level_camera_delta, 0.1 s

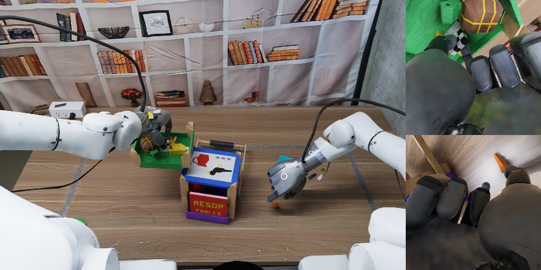R 235 905 671, -4 94 34, 99 0 11, 33, tips -61 -143 232, -59 -185 231, -28 -136 138, -7 -141 132, 7 -152 120. L -123 723 737, -1 100 6, -4 -6 100, 6, tips -58 159 216, -59 174 216, -32 148 126, -15 158 120, 5 162 111. Camera 963, -1 68 73, 100 1 0

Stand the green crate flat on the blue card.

R500500500500500500501t500500500i500500500m500500500 L532493495501505500494t500500500i500499500m500500500r500500500
